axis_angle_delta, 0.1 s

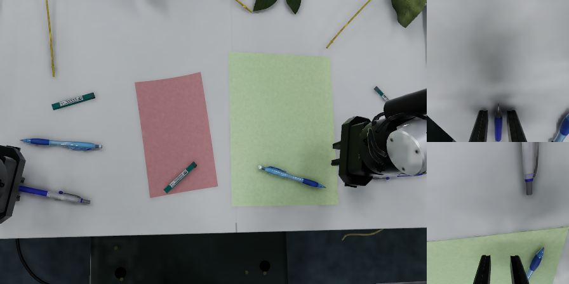R 240 -193 43, 1 10 -99, -99 11 0, 22. L 181 378 16, -5 -20 -98, 98 -21 0, 22. Camera 142 201 860, 14 -19 -97, -1 -98 19

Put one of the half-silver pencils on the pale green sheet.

right position: 0.0 0.0 0.0; rotation: -0.41 0.11 0.91 0.1; gripper: 2.2
left position: 0.0 0.0 0.0; rotation: -0.60 -0.45 -0.66 0.1; gripper: 0.6
